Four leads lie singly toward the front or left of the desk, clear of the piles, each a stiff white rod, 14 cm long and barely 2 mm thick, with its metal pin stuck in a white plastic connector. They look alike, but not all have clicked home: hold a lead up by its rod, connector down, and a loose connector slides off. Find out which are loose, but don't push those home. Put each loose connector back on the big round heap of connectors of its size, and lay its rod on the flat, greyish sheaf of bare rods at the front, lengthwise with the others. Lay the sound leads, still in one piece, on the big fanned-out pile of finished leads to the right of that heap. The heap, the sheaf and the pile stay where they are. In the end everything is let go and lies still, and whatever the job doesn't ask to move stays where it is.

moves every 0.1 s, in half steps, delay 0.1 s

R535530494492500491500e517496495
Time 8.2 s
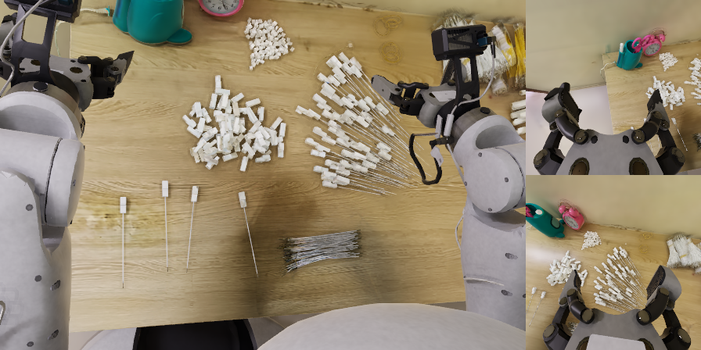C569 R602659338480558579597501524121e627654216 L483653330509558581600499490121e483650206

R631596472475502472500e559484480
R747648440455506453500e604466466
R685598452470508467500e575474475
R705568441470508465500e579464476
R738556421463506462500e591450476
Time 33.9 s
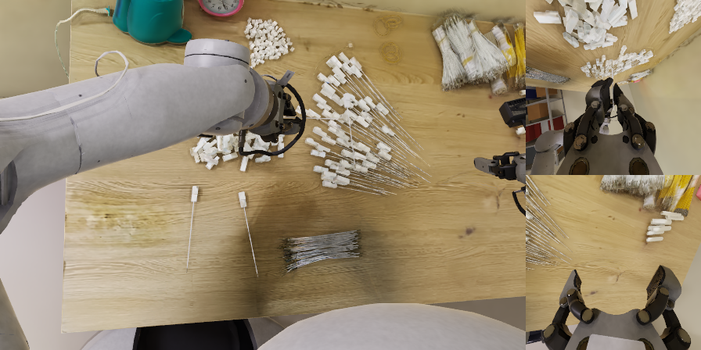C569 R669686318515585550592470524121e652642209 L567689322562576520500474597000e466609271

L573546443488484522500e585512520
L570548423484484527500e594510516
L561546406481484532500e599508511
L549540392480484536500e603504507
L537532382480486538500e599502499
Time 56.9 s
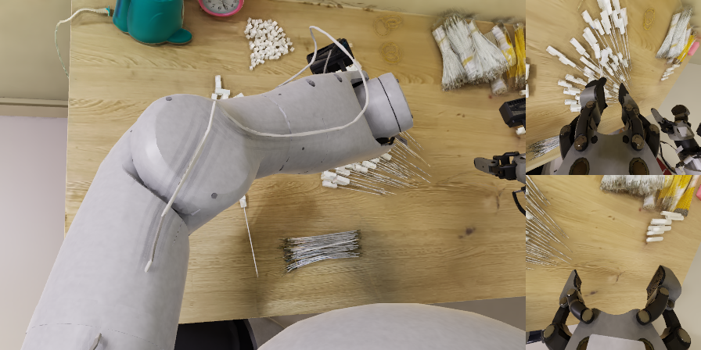C569 R669686318515585550592470524121e652642209 L601694332543583536578446532019e510604277

L456538408481524519500e478468516
L417556372471532529500e471456521
L371564352464530537500e467446522
L335560352461524543500e465442520
L321546364461518543500e468446516
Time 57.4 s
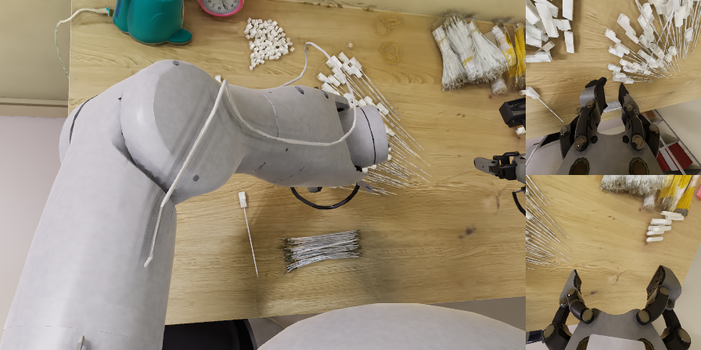C569 R669686318515585550592470524121e652642209 L581706301527596504593473524019e504595280

L342524395468510536500e473454511
L392510439480504524500e483470507
L456502479493500509500e492486503
L489498498
hold
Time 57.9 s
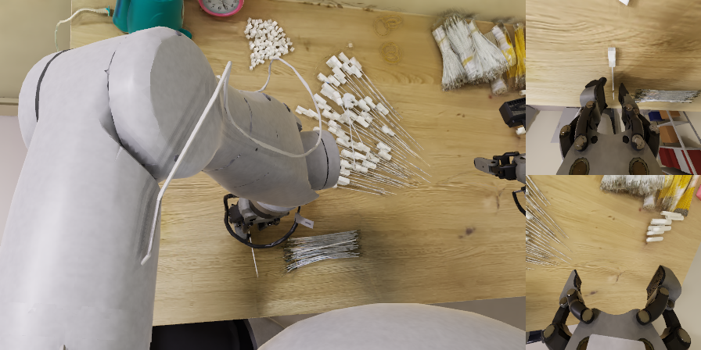C569 R669686318515585550592470524121e652642209 L553711281505598483598498521019e500587283

hold
hold
L499504506
L499510508
L499510506
L502512500
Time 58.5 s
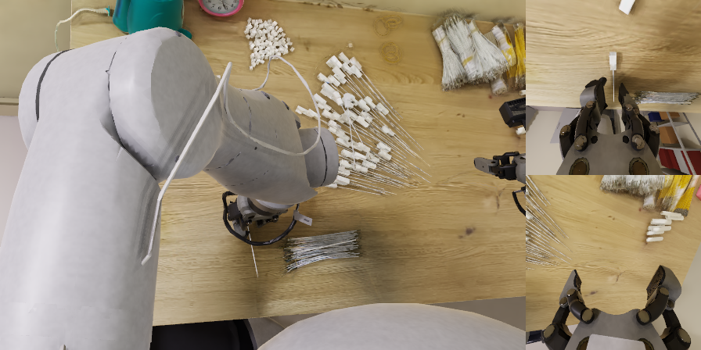C569 R669686318515585550592470524121e652642209 L553711282505598483598499521019e500587283

L502514500
L500512500
L502510498
L502510500
L502510500
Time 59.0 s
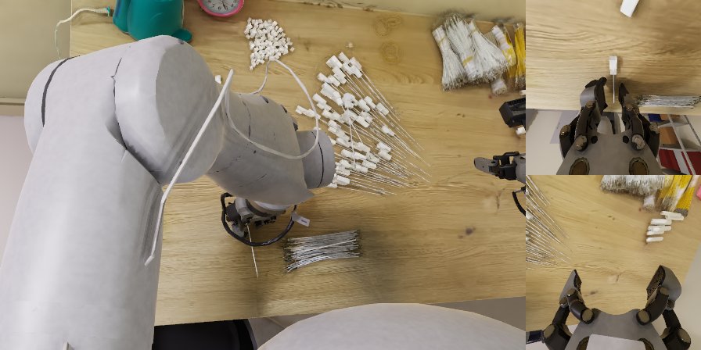C569 R669686318515585550592470524121e652642209 L553714282505598483598499521019e501589282

L502510500
L502510500
L500500500
hold
L500498500
